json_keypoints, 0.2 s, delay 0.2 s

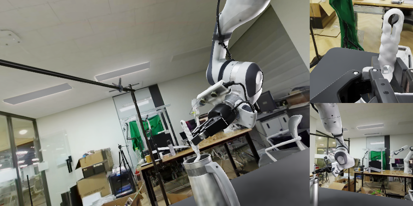R 509 297 279, -35 89 -30, 93 36 -3, 22. Camera 17 381 323, 98 -2 21, 4 -95 -32
{"arm": {"points": [550.9, 190.3, 314.8, 489.3, 289.3, 279.8, 528.0, 304.3, 278.7]}}

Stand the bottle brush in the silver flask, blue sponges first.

{"arm": {"points": [558.1, 192.5, 312.1, 503.8, 293.9, 276.3, 522.4, 301.8, 276.2]}}
